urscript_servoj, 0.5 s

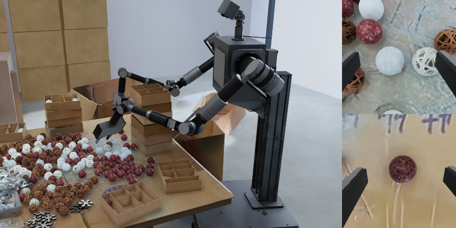R joints 144 -85 -98 -61 13 105 -15, 633 -300 92, 13 5 -99, 34 -94 0, 61. L joints -129 -104 132 -57 -24 56 12, 714 -25 87, 40 -51 -76, -79 -61 0, 62. Camera 531 1773 881, -10 -93 -34, -99 11 0
servoj([2.5046, -1.4748, -1.7086, -1.0579, 0.2258, 1.8395, -0.2557]) # right
rq_move(65) # right
servoj([-2.2572, -1.8095, 2.3087, -0.9943, -0.4213, 0.9700, 0.2011]) # left
rq_move(64) # left

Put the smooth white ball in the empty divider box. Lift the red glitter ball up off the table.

servoj([2.4455, -1.4711, -1.7151, -1.0113, 0.2266, 1.7385, -0.2667]) # right
rq_move(89) # right
servoj([-2.3036, -1.8271, 2.3535, -0.7735, -0.5166, 0.7993, 0.2658]) # left
rq_move(104) # left
